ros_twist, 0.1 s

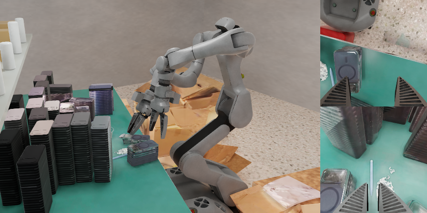R 605 122 128, 57 15 -81, 25 -97 0, 21. L 521 295 183, 17 4 -99, -22 98 0, 96. Camera 1012 1684 855, -32 -88 -34, -94 34 0

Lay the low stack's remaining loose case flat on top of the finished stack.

finished: true
